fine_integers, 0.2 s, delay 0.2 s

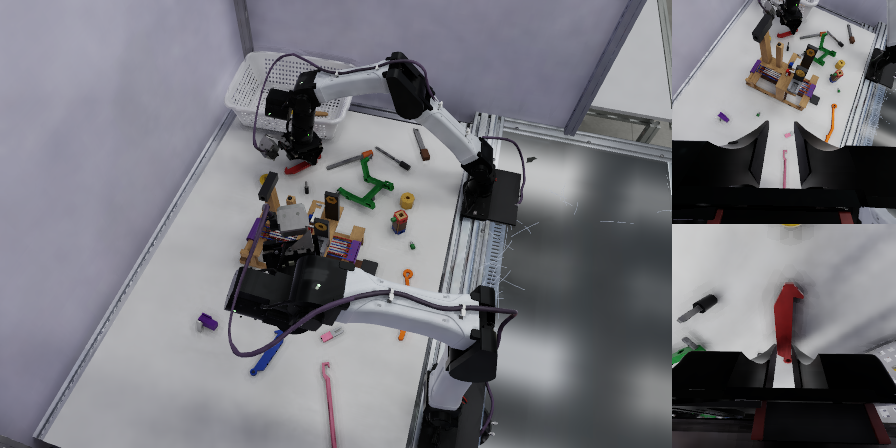R 470 -272 23, 11 13 -99, 75 -66 0, 19. L 317 217 318, 32 -83 -45, -91 -40 8, 35. Camera 126 621 1074, 16 -55 -82, -96 -28 -1
46977,-27237,2327,-27848,-12674,-2290,1938,31729,21676,31842,19082,-11895,11021,3484

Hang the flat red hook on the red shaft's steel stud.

46416,-24721,9078,-27436,-12550,-3260,0,31403,15757,38889,20837,-8739,11454,3392
